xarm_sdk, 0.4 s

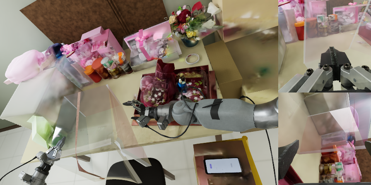R 572 309 199, 36 93 -10, 30 -1 96, 100. L 496 696 197, 92 -35 -15, -35 -94 -1, 0. Camera 147 -38 862, 59 32 -75, -2 -92 -40
right.set_servo_cartesian([572.3, 309.4, 199.3, 96.1, -16.2, 157.3])
right.set_gripper_position(850)
left.set_servo_cartesian([495.5, 696.2, 197.4, -177.3, -81.3, -23.4])
left.set_gripper_position(0)

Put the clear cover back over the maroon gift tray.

right.set_servo_cartesian([576.6, 334.2, 174.4, 96.2, -16.6, 157.0])
left.set_servo_cartesian([495.6, 696.2, 197.7, -176.8, -81.2, -23.9])
